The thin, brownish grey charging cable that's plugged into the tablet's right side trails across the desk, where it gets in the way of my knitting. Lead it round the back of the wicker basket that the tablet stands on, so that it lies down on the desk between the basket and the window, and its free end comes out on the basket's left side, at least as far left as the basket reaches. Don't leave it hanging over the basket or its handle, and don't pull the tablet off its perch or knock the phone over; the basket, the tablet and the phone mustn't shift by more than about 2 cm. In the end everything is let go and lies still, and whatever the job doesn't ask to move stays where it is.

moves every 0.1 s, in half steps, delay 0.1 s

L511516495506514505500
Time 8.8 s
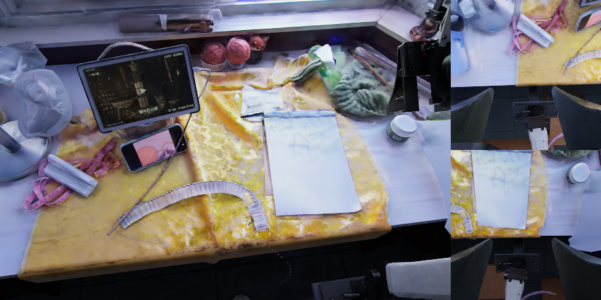C560 R582601332492587549599502512087 L400602306493587548599501513087

L521532492509528511500
L530538481512538515492
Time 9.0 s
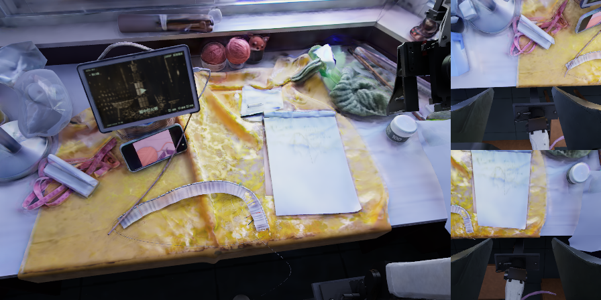C560 R582601332492587549599502512087 L400606306493587549600502509087

L539532478514546518492
L539532478516548518491
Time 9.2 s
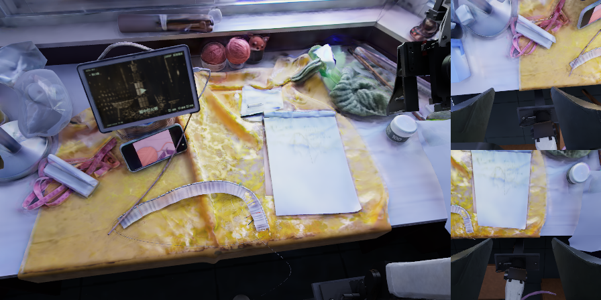C560 R582601332492587549599502512087 L402610304494584553600507500080

L540536482514550516500
L542540485514550516494
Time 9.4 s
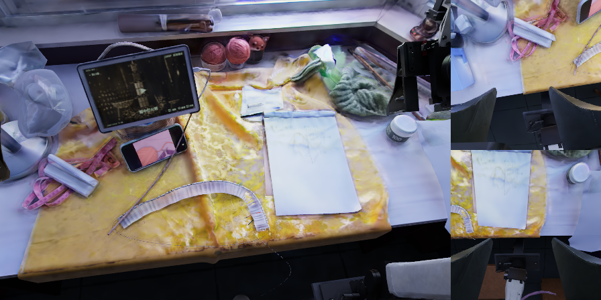C560 R582601332492587549599502512087 L405613302496582557599512489076

L542540486514552516500
L542540485514552516494
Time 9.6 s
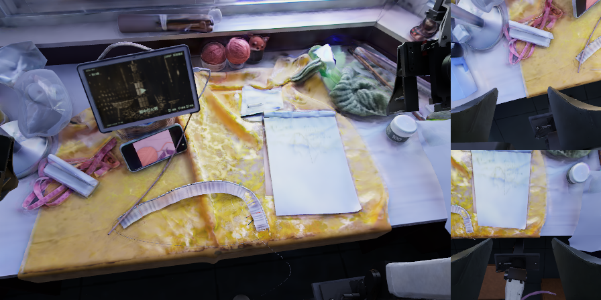C560 R582601332492587549599502512087 L407617301500580560596517478073

L542538485516552516495
L544538487516552516493
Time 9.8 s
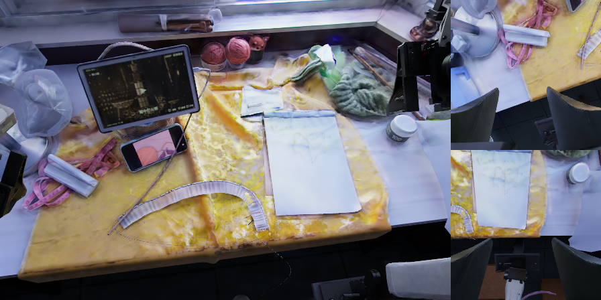C560 R582601332492587549599502512087 L410621300503578563592522468069

L544538487516552516495
L544540487514552518494
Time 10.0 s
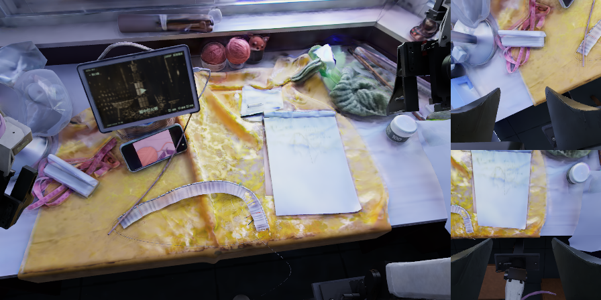C560 R582601332492587549599502512087 L412625299507575565586528458065

L544540487514552518500
L544540487516552516493
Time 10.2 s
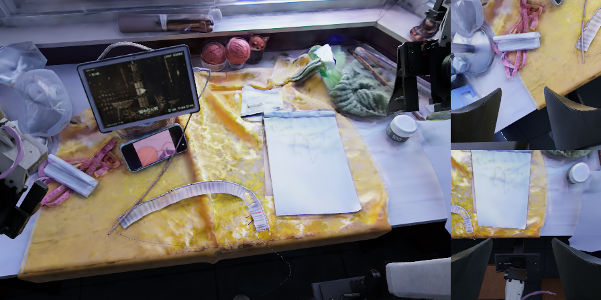C560 R582601332492587549599502512087 L415629297512574567579534449061

L542540486516552516495
L544540487516552516493
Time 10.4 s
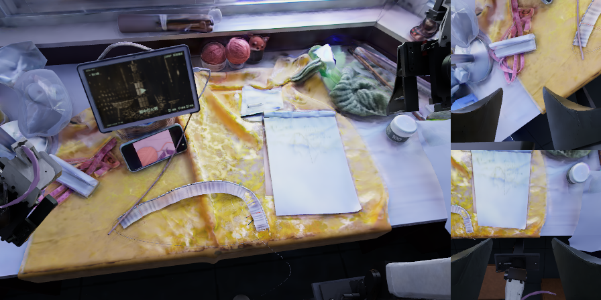C560 R582601332492587549599502512087 L417633296516572568571539442057

L545540489516554516500
L546540487516554516494
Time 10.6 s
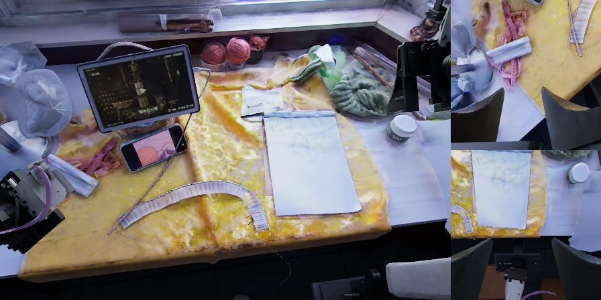C560 R582601332492587549599502512087 L420636295521569569562545436053

L546540487516554516500
L548540487516554516494
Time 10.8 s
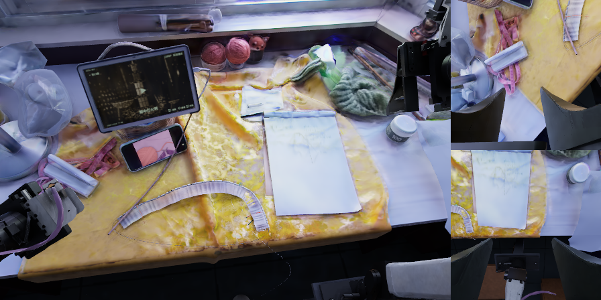C560 R582601332492587549599502512087 L422640293526568568552550430050

L548538487516554516495
L546540487516552516493
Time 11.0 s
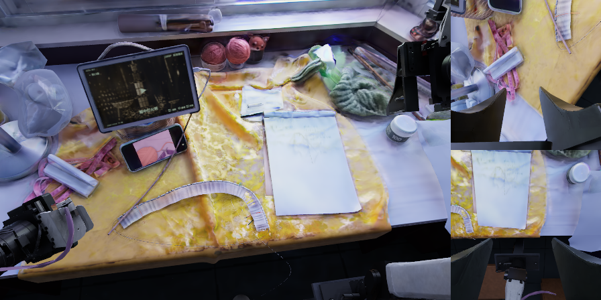C560 R582601332492587549599502512087 L425644292531568567540554426046

L546538487518552516495
L546538485518554516494
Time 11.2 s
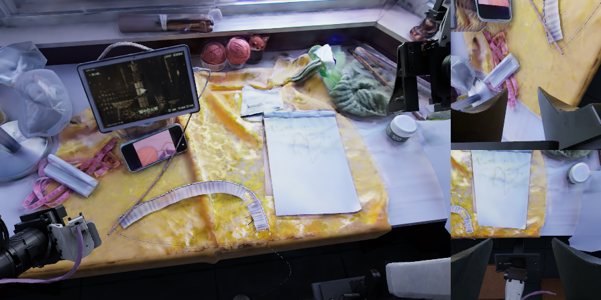C560 R582601332492587549599502512087 L428648291536567565529558424042

L546538485518554516500
L537522492515540510500
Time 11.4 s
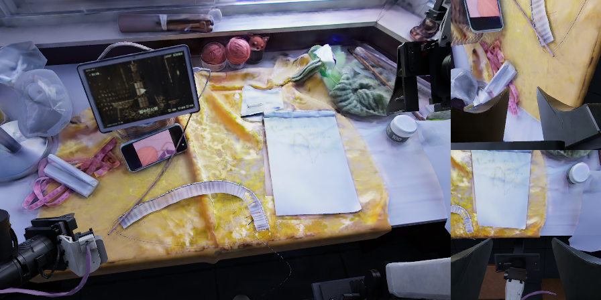C560 R582601332492587549599502512087 L430652290540567563517562423039

L535520492513536509495
L533518492513534507495
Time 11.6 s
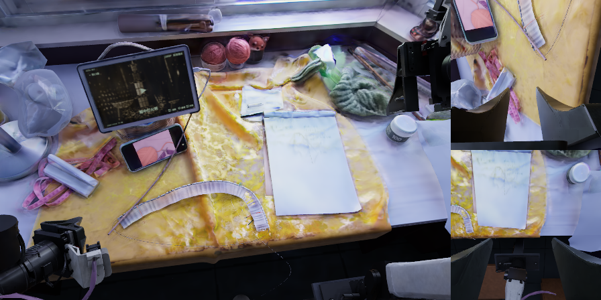C560 R582601332492587549599502512087 L432654290543566561509565424037

L533524490511534507500
L527512493510526503500
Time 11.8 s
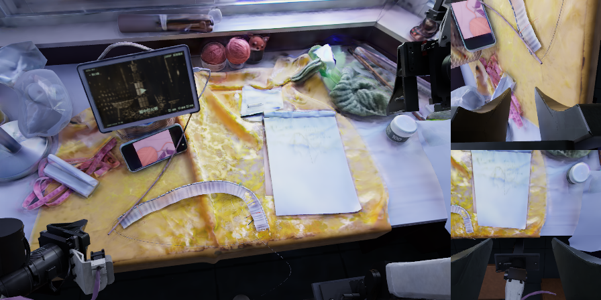C560 R582601332492587549599502512087 L433657289545567559501566425034

L525508493510524503500
L523508494510522501500
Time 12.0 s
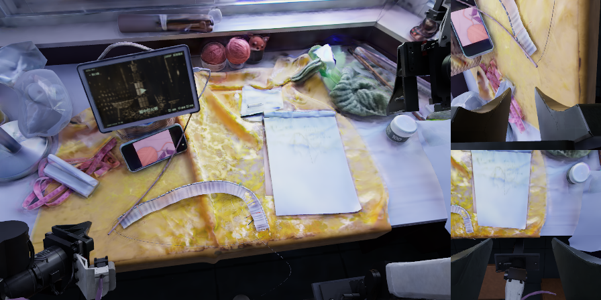C560 R582601332492587549599502512087 L434658289547566558497567426034

L525512493508524503500
L525510493508524503500
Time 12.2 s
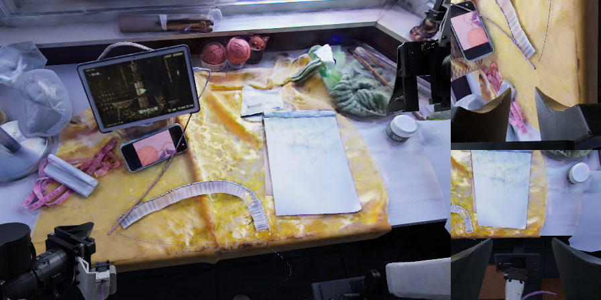C560 R582601332492587549599502512087 L435659288548566557493568427034

L525508493508522501500
L525510493508522501500
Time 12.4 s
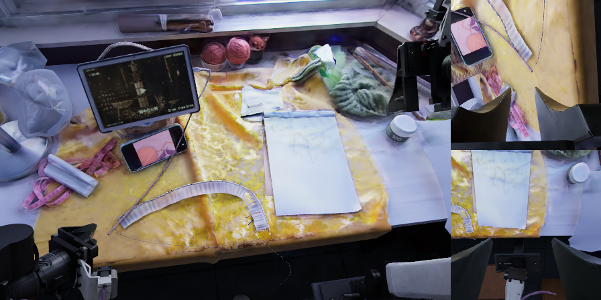C560 R582601332492587549599502512087 L436660288549567556489569428034

L521506494506518501500
L519502496504514498500
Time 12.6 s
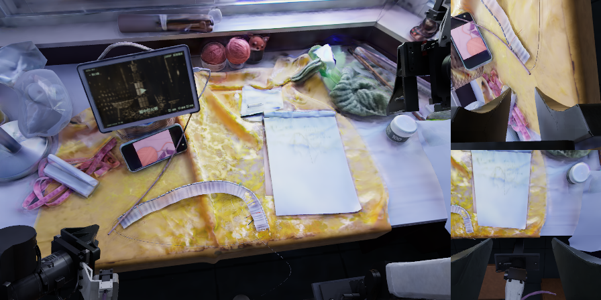C560 R582601332492587549599502512087 L437662288550567555485569430034

L514498498504510496500
L515498496502508496500
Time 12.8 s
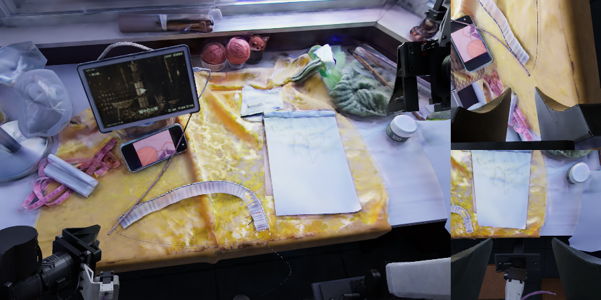C560 R582601332492587549599502512087 L437661288550566555484570430034

L515498496502508496500
L512498497502508496500
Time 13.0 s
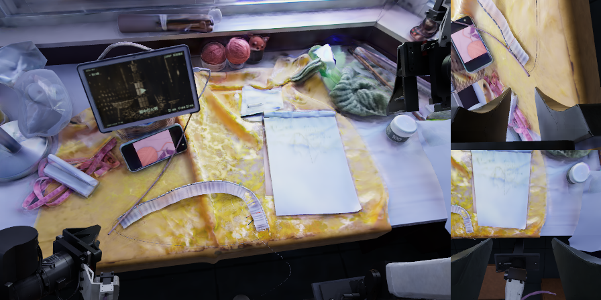C560 R582601332492587549599502512087 L437661287551566555483570431034

L508498497502506496500
L506498499
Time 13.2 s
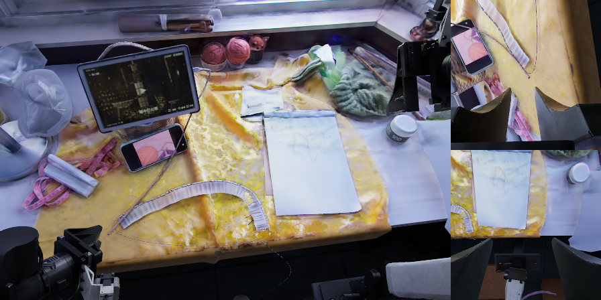C560 R582601332492587549599502512087 L438661287553566554483571431034

L504498500
hold
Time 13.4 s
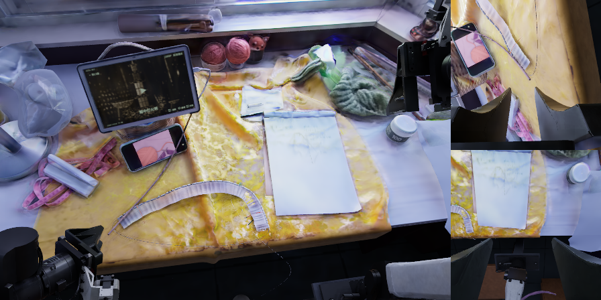C560 R582601332492587549599502512087 L439661287554565554482571432034

hold
hold
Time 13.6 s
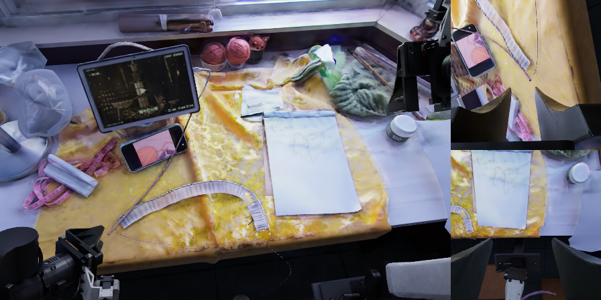C560 R582601332492587549599502512087 L439661287554565554482571432034

hold
L501516508503510506491
L502530516509522511491
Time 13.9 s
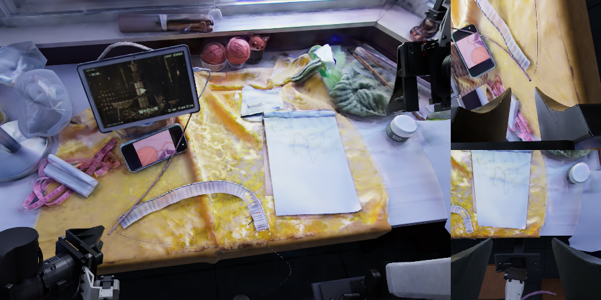C560 R582601332492587549599502512087 L439661288555564554482572434030

L502542516507524513493
L507540513507524511500
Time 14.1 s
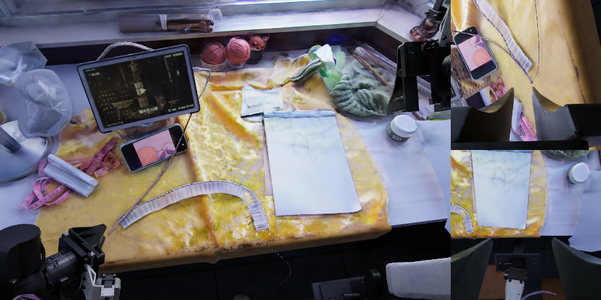C560 R582601332492587549599502512087 L439665290555565553475573436025

L511526513505516507500
L509522511502510504500
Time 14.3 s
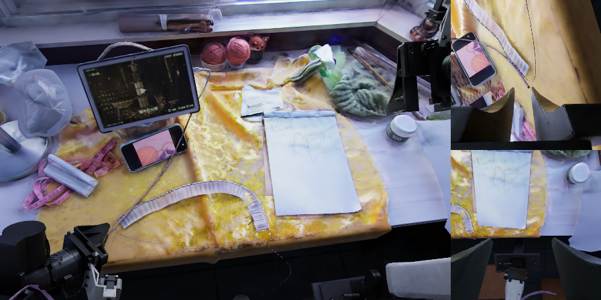C560 R582601332492587549599502512087 L440667292557564551470574440024

L509520511
L509522511
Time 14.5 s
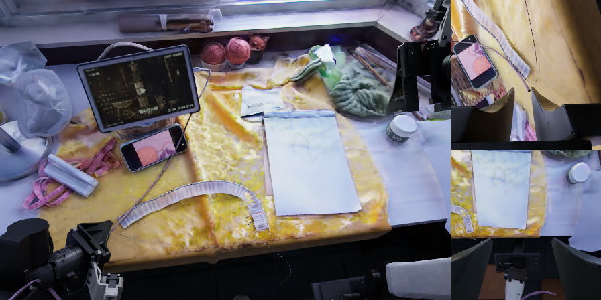C560 R582601332492587549599502512087 L440668294557564552469575441024

L506518505494502501494
L502514496494500501494
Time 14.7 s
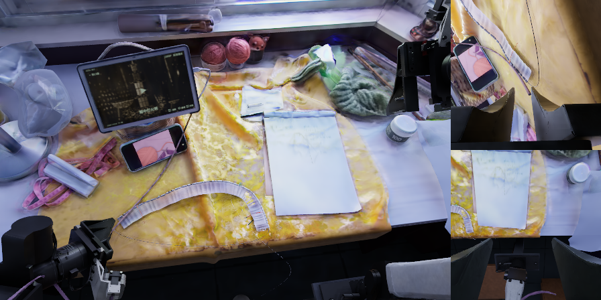C560 R582601332492587549599502512087 L441669294557564551469574441022

L500508496
L500504498
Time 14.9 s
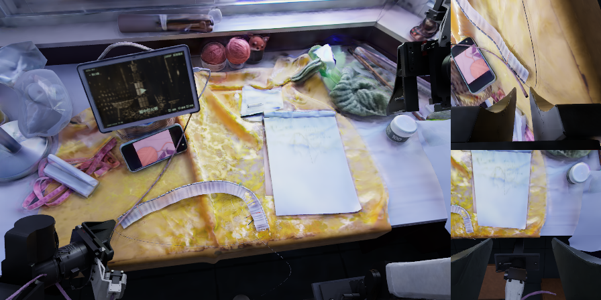C560 R582601332492587549599502512087 L441670294557565550469574440019

hold
hold
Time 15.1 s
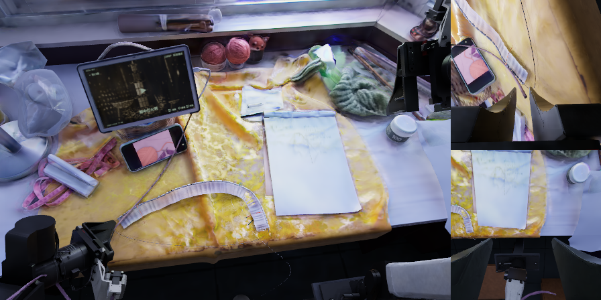C560 R582601332492587549599502512087 L441670294557565550469574440019

L500502500498498502481
L500502500498498500481
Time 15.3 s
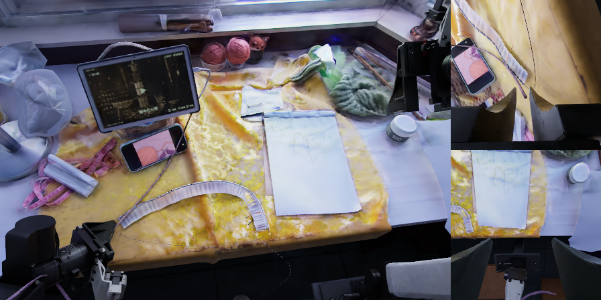C560 R582601332492587549599502512087 L441670294558565550468574441006

L498502500498496500494
L496502502
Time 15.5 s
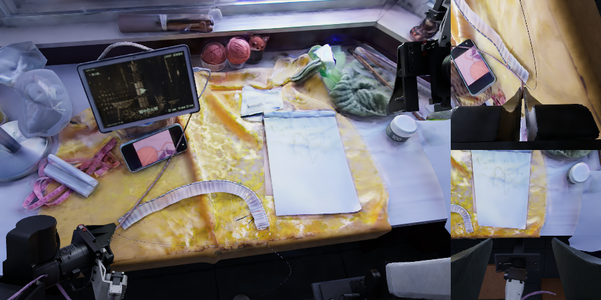C560 R582601332492587549599502512087 L441670294558565550468574441003

L496502500
hold
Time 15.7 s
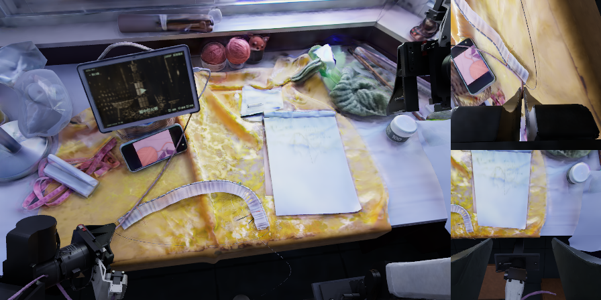C560 R582601332492587549599502512087 L441670294557565550469574440003

hold
hold
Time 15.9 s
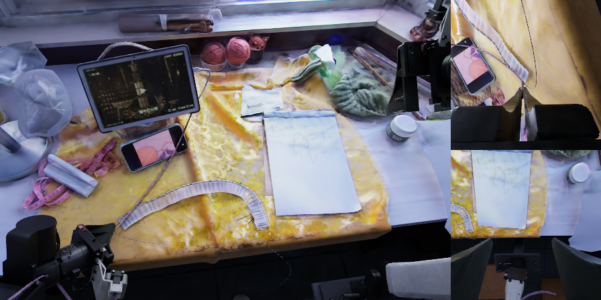C560 R582601332492587549599502512087 L441670294557565550469574440003

L509478509495490491498
L518454520488480481498
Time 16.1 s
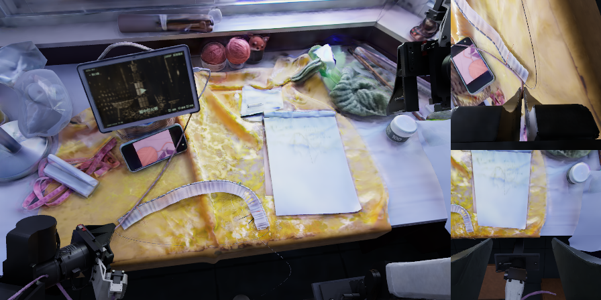C560 R582601332492587549599502512087 L441670294557565550470573439003

L525432531485472472498
L528416541483466468498
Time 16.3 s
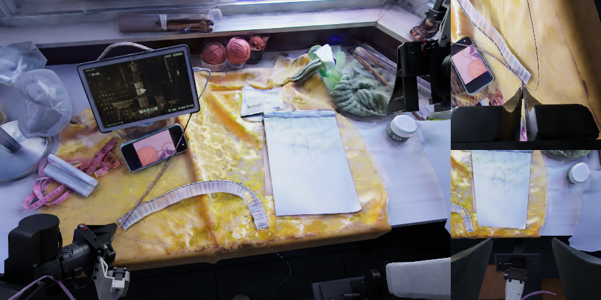C560 R582601332492587549599502512087 L443666295558564551478572435003

L535422544480464466498
L541428549480464466498
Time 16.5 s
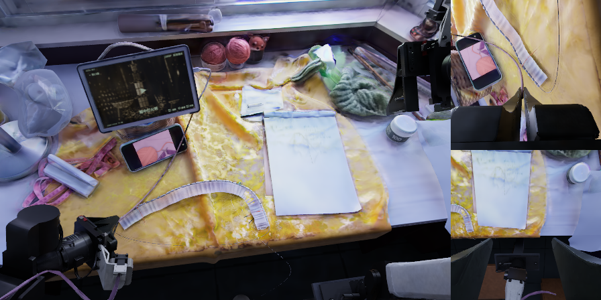C560 R582601332492587549599502512087 L446661298559562552488570430003

L546436553479464468498
L548438558481466468498
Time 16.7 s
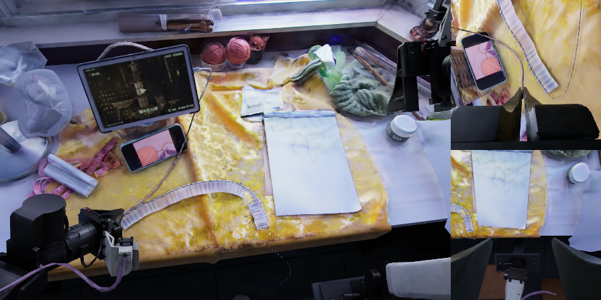C560 R582601332492587549599502512087 L450657302560560553499566425003

L552442560481466468498
L552442560483468468498
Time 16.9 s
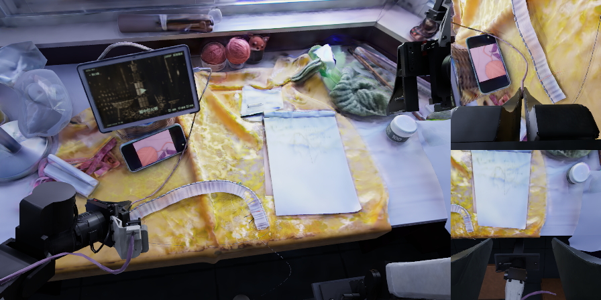C560 R582601332492587549599502512087 L454655306560560553510561421003

L554442560483470470498
L555440562485470470498
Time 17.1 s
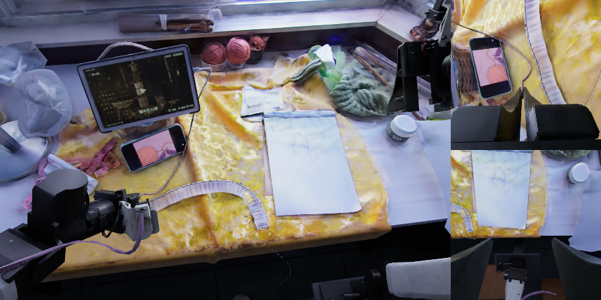C560 R582601332492587549599502512087 L459652310560559554519555419003

L557440563485470468498
L557440563485470468498
